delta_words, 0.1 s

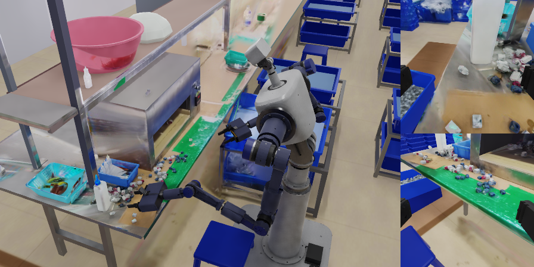R 131 1210 1727, -90 31 -32, -33 0 94, 82. L -310 1221 1243, -91 35 20, 21 -1 98, 82. Base. Camera 1354, 0 56 83, 100 0 0

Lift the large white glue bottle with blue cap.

L right 0 B510498500
